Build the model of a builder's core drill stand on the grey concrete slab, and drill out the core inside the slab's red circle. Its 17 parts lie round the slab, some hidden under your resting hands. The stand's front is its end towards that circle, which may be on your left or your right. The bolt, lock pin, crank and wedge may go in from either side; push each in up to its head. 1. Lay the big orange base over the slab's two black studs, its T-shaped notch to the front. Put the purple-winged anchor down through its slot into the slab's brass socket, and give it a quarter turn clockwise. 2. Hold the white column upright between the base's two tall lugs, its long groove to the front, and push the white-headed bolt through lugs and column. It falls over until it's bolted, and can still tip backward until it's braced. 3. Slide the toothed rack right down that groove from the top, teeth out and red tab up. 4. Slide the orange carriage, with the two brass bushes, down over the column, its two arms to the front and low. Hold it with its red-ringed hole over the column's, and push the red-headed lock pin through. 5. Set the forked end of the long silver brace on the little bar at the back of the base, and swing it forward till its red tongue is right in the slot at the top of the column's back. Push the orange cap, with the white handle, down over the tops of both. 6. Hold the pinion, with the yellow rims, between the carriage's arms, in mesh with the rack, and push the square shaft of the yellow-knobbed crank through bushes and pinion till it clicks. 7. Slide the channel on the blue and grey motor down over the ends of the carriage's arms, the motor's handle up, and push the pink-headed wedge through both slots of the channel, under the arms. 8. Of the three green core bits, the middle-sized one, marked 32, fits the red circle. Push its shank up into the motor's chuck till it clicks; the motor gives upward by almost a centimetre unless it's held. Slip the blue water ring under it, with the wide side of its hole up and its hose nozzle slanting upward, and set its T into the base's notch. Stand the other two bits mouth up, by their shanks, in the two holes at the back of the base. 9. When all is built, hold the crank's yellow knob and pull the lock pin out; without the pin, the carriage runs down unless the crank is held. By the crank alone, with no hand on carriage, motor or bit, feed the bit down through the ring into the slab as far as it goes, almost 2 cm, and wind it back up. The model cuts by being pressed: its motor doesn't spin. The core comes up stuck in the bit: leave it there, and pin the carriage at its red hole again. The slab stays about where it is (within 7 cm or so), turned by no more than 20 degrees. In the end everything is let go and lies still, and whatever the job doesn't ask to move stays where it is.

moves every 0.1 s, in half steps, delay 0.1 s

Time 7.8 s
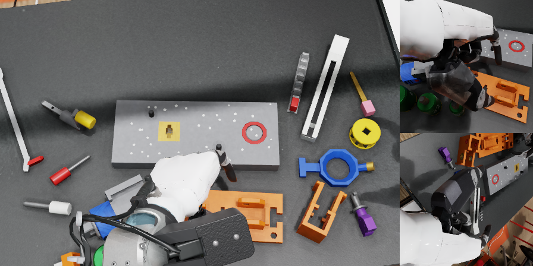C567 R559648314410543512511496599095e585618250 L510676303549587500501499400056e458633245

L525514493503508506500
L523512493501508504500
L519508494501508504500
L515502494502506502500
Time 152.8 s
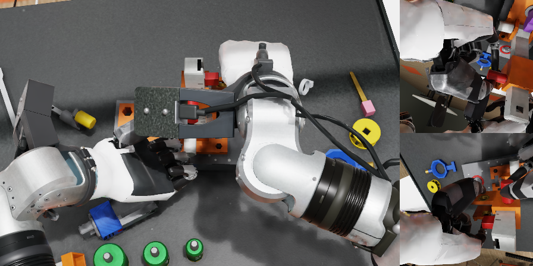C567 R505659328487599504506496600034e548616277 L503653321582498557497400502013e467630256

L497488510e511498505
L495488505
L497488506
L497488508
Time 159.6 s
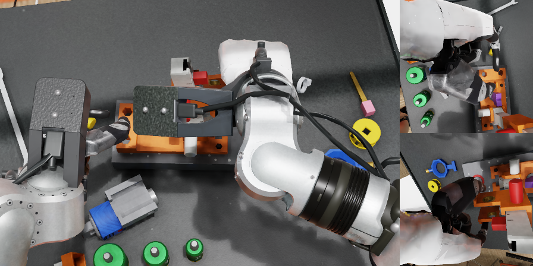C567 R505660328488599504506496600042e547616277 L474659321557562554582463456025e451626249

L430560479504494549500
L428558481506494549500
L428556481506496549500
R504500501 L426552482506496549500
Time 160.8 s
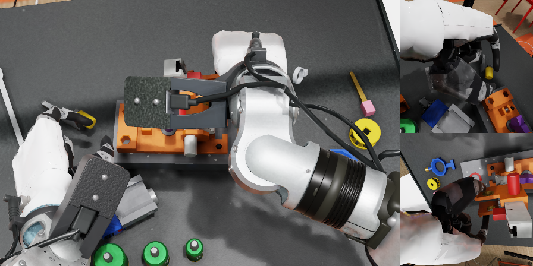C567 R502654329487599505505496600042e545614278 L465664321540569560572517433025e443623239

R494496497 L423540486517506559500
L423540486516508563500
L429538487517508561500
L429538485514510562500
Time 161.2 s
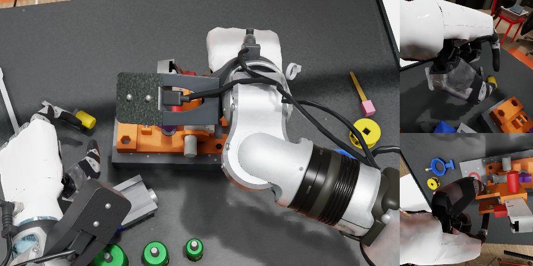C567 R502654329487599505506496600042e544613278 L461666322532571562560535428025e442622238

L431532487516512563500
L433530487514512562500
L437532488514514562500
L437530486512514562500
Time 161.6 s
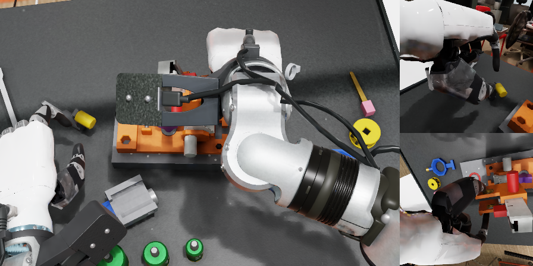C567 R502654329487599504506496600042e544613278 L457668323523574563540552425025e441621239

L439530486510516564500
L441530486510516564500
L443530487508518562500
L443532485506518561500
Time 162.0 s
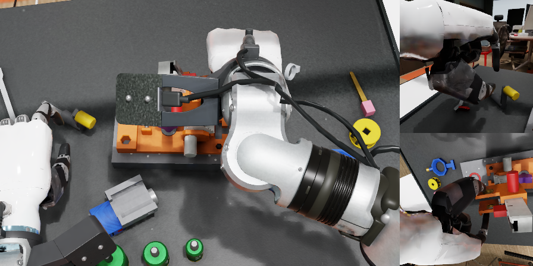C567 R502654329487599504506496600042e544613278 L452669325512576564516562423025e441620240

L447530485504520561500
L447532485502520561500
L447530485502520561500
L450530484501518559500
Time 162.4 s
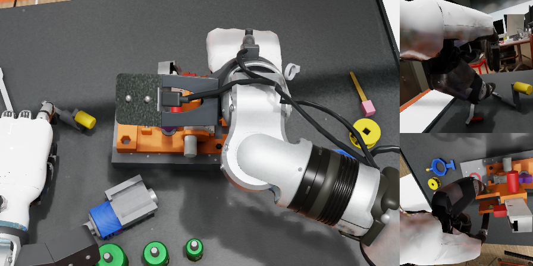C567 R502654329487599504506496600042e544613278 L449670326502578562490562422025e441618243

L452528484501518555500
L456526482500514546500
L458526485500514546500
L460524485498516546500
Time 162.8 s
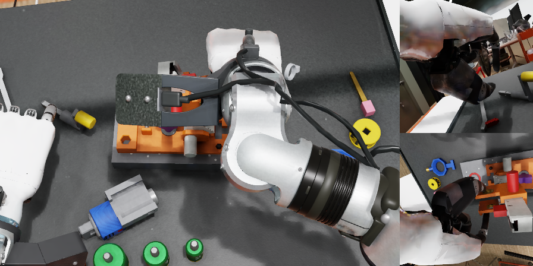C567 R502654329487599504506496600042e544613278 L447672327492580560471555422025e441617245

L459522487500514546500
L466520484502510534500
L470518482505506525500
L474514485508504517500
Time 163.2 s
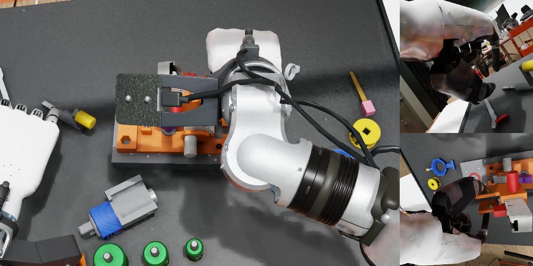C567 R502654329487599504506496600042e544613278 L446673327485581557461548422025e441616246

L471512486508504517500
L473510487508504515500
L476512485508504515500
L483506490506504513500
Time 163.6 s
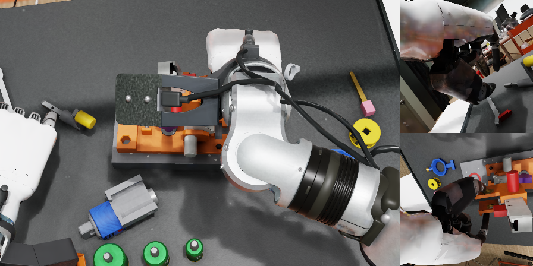C567 R502654329487599504506496600042e544613278 L444674326483579558459548423025e441616245

L489502495505504509500
L497502496
L498502498
L502504498
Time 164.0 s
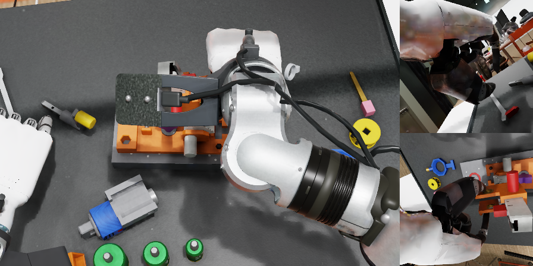C567 R502654329487599504505496600042e544613278 L442674325480577561456548424025e441617245

hold
hold
L494504501494506513500
L489508505490512529500
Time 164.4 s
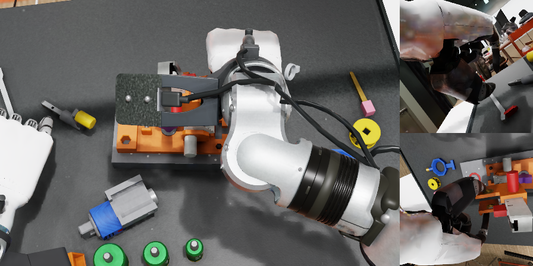C567 R502654329487599504505496600042e544613278 L442674325480577560454547425025e441616245

L483512506485514538500
L479514507485514542500
L479514507483514542500
L481514508483514542500
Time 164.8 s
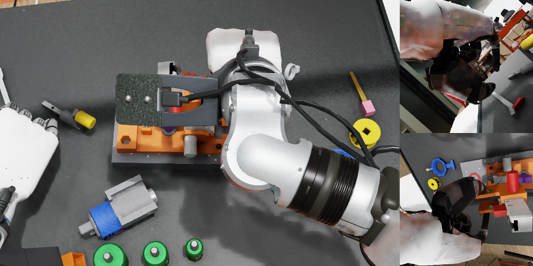C567 R502654329487599504505496600042e544613278 L441676327468576556438528426025e442615248

L479514507481514542500
L481514506481512538500
L483512504484508528500
L485512504487506525500
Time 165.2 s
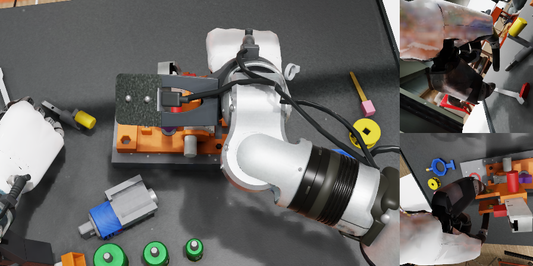C567 R502654329487599504505496600043e544613278 L439678328456574552429507430025e444613252

L485510506489506525500
L485510508489506525500
L485506506491504521500
L487502504494502513500
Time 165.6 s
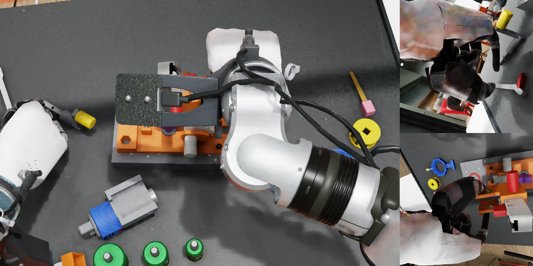C567 R502654329487599504505496600043e544613278 L438681329450571549426493433025e446613255

L490496503497500506500
L493494505
L493494505
L493492505
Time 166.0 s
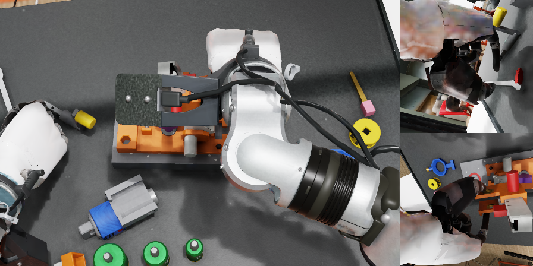C567 R502654329487599504505496600043e544613278 L437681329448571548426490434025e447613255

L495494505
L499496504
hold
hold
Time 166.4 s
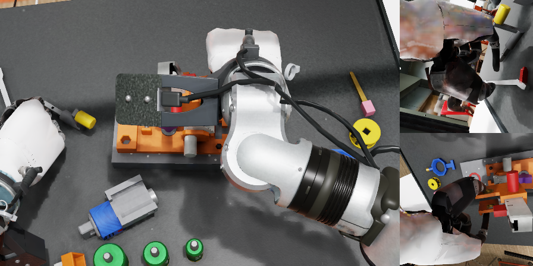C567 R502654329487599504505496600043e544613278 L437681329448570548426490434025e447614256

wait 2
L498512500
L498524500502498502500
L496532499
L492532499
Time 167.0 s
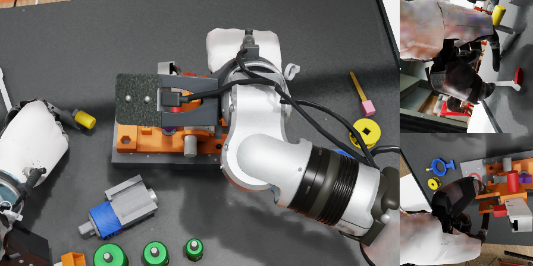C567 R502654329487599504505496600043e544613278 L438684330448570548425490434025e449616256

L488528498
L488526497
L489522495498498502494
L489518495498500502494
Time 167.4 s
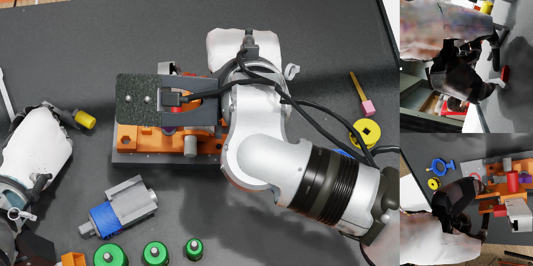C567 R502654329487599504505496600043e544613278 L438688331448569549426491434022e454621257

L489514491496500501491
L489510489496498501494
L494510487
L497510492
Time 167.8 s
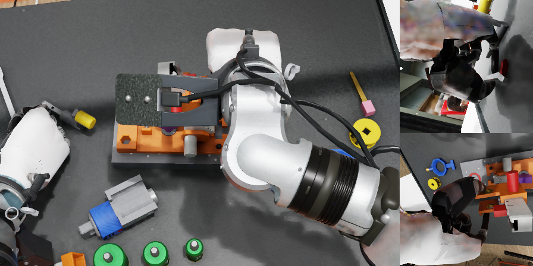C567 R502654329487599504505496600043e544613278 L437688330447570549426490433012e457623258

L497508492
L499508492
L503508492498500500490
L502504498500500500490
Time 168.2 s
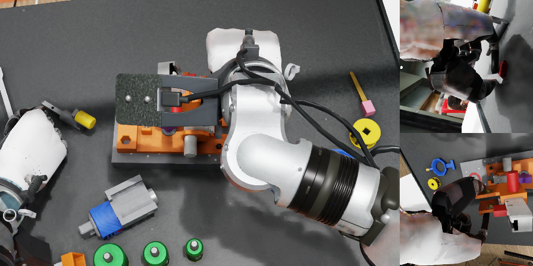C567 R502654329487599504505496600043e544613278 L436689330446569548427490433009e457623258

L504504497
L502504496
L502504496
L500486498
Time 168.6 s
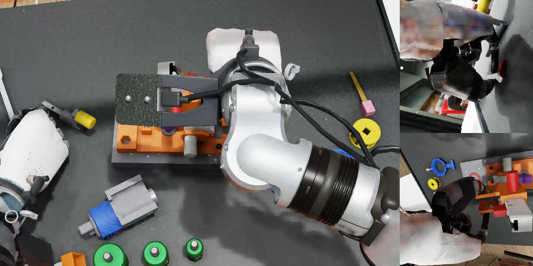C567 R502654329487599504505496600043e544613278 L436689330447569549426491433009e455621257

L500468498
L506454501
L516442514504504499497
L510452517506502501497
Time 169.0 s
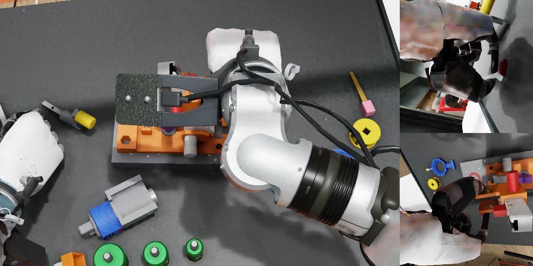C567 R502654329487599504505496600043e544613278 L436685327447572545427488433008e449617256

L506468515508502501497
L502480516508500501497
L496478518510498501497
L494478517508498501497
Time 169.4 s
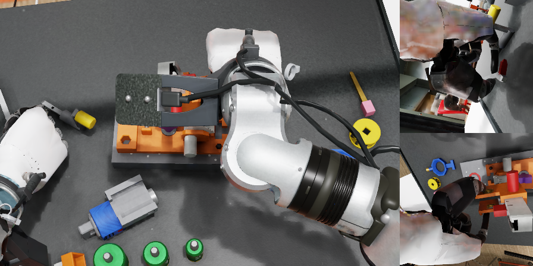C567 R502654329487599504505496600043e544613278 L438684327447572546426488434008e447614256

L494478517508498501497
L496482514506500499497
L498486512
L501488510
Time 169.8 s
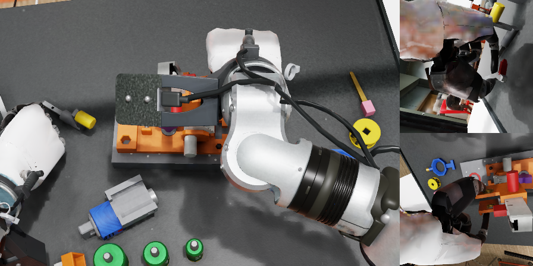C567 R502654329487599504505496600043e544613278 L437682328447571547426489434008e447613256

L499492508
L501496504
hold
hold
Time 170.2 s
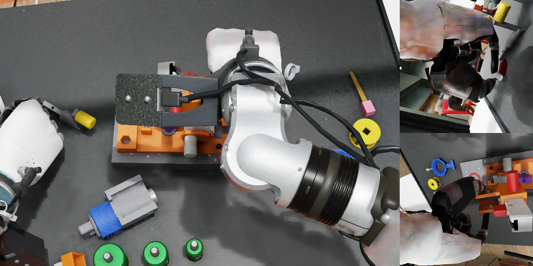C567 R502654329487599504505496600043e545613278 L436681329447570548426490433008e446612255

hold
R502490500502500502500 L509472493499498496497
R502480498501498504500 L516444488499498492497
R500474498501498506500 L520434484497498490497
R502470498503498508500 L534436484496502483497
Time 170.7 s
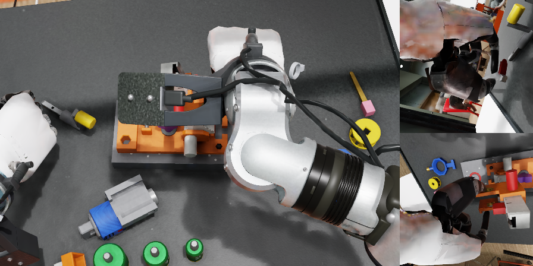C567 R502651328485599505504496600043e547612279 L437671328448571547427492433008e442605253

R504468497503498510500 L537434480493502477497
R506468499503498510500 L535438478493502475497
R507462493504496515496 L543430475492504469497
R509452491504494519500 L548416474490506465497
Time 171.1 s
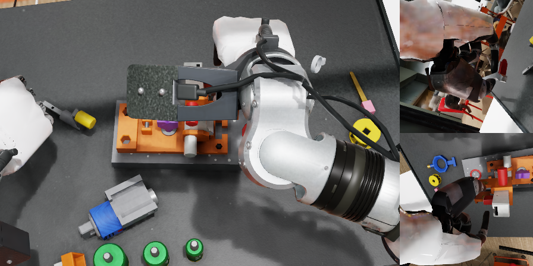C567 R503646328480598507503494600043e551611279 L440661325457578545426498433008e438597248

R516436488507492525500 L552404468489506458497
R514426484508490529500 L559406465489508456497
R517418476512488536492 L566408460490510454497
R516408472513484540492 L568406460490514452497
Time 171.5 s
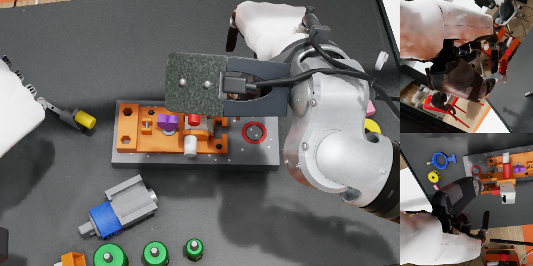C567 R507634326466593511500489599041e560611277 L447644320476588542425511434008e435589241

R518408468517482542492 L572410459492516451497
R518406468521480543500 L572414459492518451497
R518416466523478541494 L572422457494520453497
R518422466525476538500 L574428455496524455497
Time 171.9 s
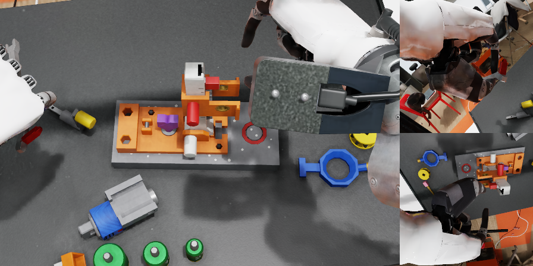C567 R511621320443581514494479598030e569616270 L457630313503592538425528440008e435585237

R517440462526472534500 L576444453495528459497
R515452460528470530500 L578456454497530461497
R508468471522478519500 L560468469500522472497
R506482470520476515500 L561484467499524476497
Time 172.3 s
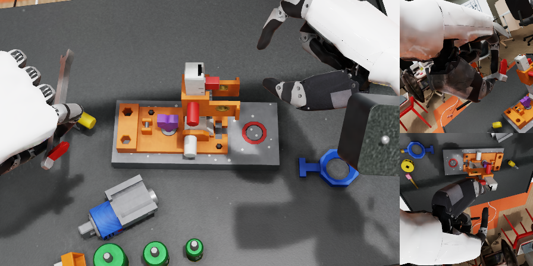C567 R514613314428568515486465592028e573623261 L468624306526590534423541450008e435585236

R504500466519470512500 L567498462497528477497
R504508468515474510500 L559500465499526480497
R500514470515472508500 L559510463498528484497
R496526467513468506500 L563518462496530485497
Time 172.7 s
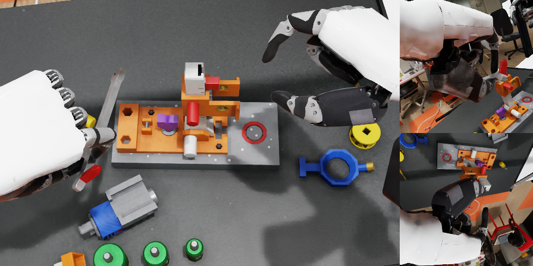C567 R515614310424563512475454585028e574627255 L477625301539588528422547460008e435586237

R498532469511470505500 L563522462496528487497
R496540469511466505500 L561520461496526487497
R492548471512466503500 L557518463495522489497
R492550471508468503500 L554516469495520489497
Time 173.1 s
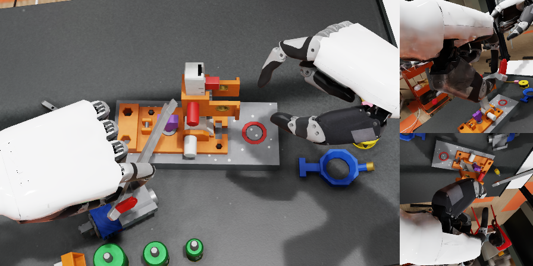C567 R516621306422562503461448576028e574629253 L488630294547587518418550471008e435588239

R489546472505472505500 L548504472497514490497e499518504
R489536478503478506500 L539496475497510490497e498516500
R488528482503482506500 L535486480499508492497
R490522485501486506500 L532480486499506492497
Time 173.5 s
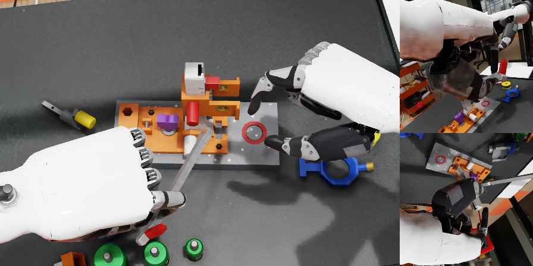C567 R515629303422562495452445569028e572630254 L494631289550586514418552476008e435590240

R494520485501488504500 L528486487497504492497
R494516487499490504500 L526488487497504492497
R496514487499490506500 L524488487497504492497
R493512489499490506500 L524488487497504492497
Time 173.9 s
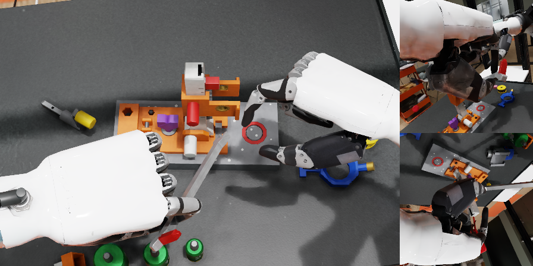C567 R514633302422562492449444565028e571630255 L497631288551585512418553478008e435590240

R495514489501490506500 L524488487497504492497
R495506489499492506500 L517490490497502494497
R497502490499496504500 L513492492497502494497
R499496492 L511492495497500494497
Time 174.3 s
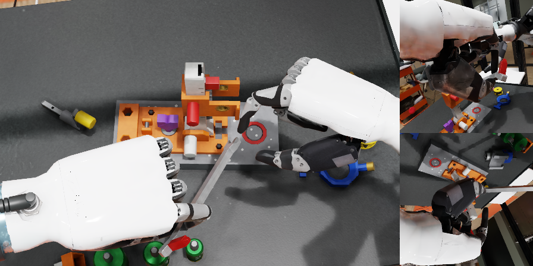C567 R514635302422562489446444563028e570630256 L499630286552584511418554479008e435590240

R499496492 L508492497497500494497
R501496494 L508492497497500494497
R501496494 L509494495497500494497
R499494494 L506494497
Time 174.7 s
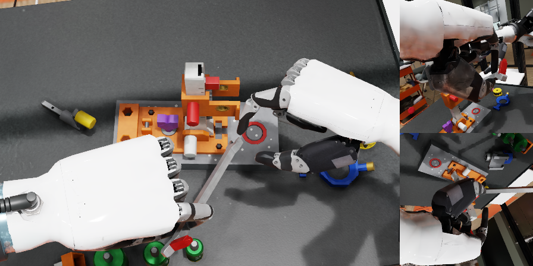C567 R514635301422562489447444563028e570630256 L499630286554584510419554478008e435590240

R501496494 L504496499
L502496500
hold
hold
